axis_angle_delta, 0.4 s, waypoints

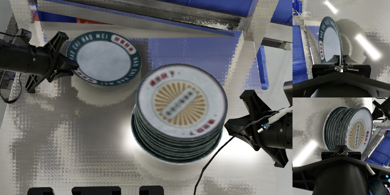R 245 -209 138, 46 57 -68, 44 51 73, 0. L 456 134 52, 38 -65 -65, -37 54 -76, 6. Camera -126 -13 762, 57 -4 -82, -1 -100 4

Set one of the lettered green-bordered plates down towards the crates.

right position: 0.5 0.0 0.8; rotation: 0.60 -0.69 -0.41 1.7
left position: -0.2 -0.1 -1.1; rotation: -0.56 -0.78 -0.27 1.9; gripper: 0.0
